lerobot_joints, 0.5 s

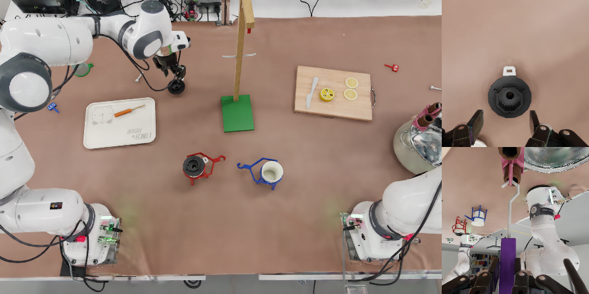R joints -12 24 -33 -81 19 42 5, 353 -723 390, -58 64 -49, -74 -68 -1, 20. L joints 2 35 -33 -100 24 129 -14, 588 236 103, 0 0 -100, -45 -89 0, 58. Camera -92 24 1045, 36 1 -93, 0 -100 -1
{"right_j1.pos": -12.0, "right_j2.pos": 24.0, "right_j3.pos": -33.0, "right_j4.pos": -81.1, "right_j5.pos": 18.7, "right_j6.pos": 41.8, "right_j7.pos": 5.1, "right_grip.pos": 24, "left_j1.pos": 2.2, "left_j2.pos": 35.3, "left_j3.pos": -33.5, "left_j4.pos": -100.1, "left_j5.pos": 24.1, "left_j6.pos": 128.7, "left_j7.pos": -14.4, "left_grip.pos": 68}

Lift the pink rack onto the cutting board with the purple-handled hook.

{"right_j1.pos": -7.6, "right_j2.pos": 19.7, "right_j3.pos": -35.1, "right_j4.pos": -90.0, "right_j5.pos": 32.4, "right_j6.pos": 49.2, "right_j7.pos": 22.1, "right_grip.pos": 0, "left_j1.pos": 2.2, "left_j2.pos": 35.3, "left_j3.pos": -33.5, "left_j4.pos": -100.1, "left_j5.pos": 24.1, "left_j6.pos": 128.7, "left_j7.pos": -14.4, "left_grip.pos": 68}
